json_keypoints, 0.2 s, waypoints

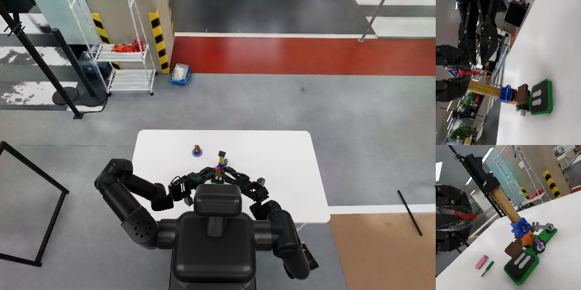R 414 -29 183, 63 71 -31, -59 18 -79, 20. L 415 14 194, 63 -71 -31, 64 71 -31, 8. Camera -189 -4 1384, 54 0 -84, 1 -100 1
{"right": {"points": [338.4, -114.3, 219.3, 426.0, -32.6, 198.4, 402.6, -25.3, 166.9]}, "left": {"points": [338.9, 99.4, 231.5, 423.9, 24.2, 190.0, 406.0, 4.5, 198.8]}}

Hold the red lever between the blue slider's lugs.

{"right": {"points": [330.0, -124.1, 223.0, 418.4, -42.9, 202.8, 394.5, -35.2, 170.5]}, "left": {"points": [338.8, 99.4, 231.1, 421.5, 21.7, 190.8, 408.8, 7.5, 197.1]}}
